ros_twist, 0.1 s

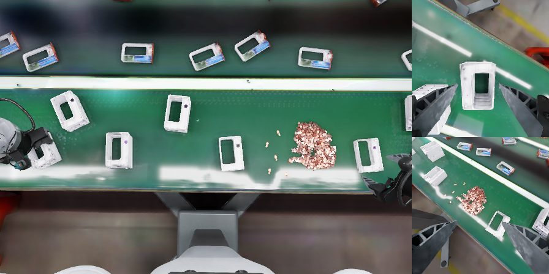R 248 -406 172, 40 30 -86, 60 -80 0, 82. L 304 492 61, 0 0 -100, -48 88 0, 81. Camera 166 13 1000, 18 0 -98, 1 -100 0

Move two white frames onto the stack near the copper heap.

right_twist: {linear: {x: 0.025, y: -0.035, z: -0.054}, angular: {x: -0.25, y: 0.24, z: 1.52}}
right_gripper: {position: 0.082}
left_twist: {linear: {x: 0.009, y: 0.001, z: 0.101}, angular: {x: -0.01, y: -0.04, z: 0.01}}
left_gripper: {position: 0.083}
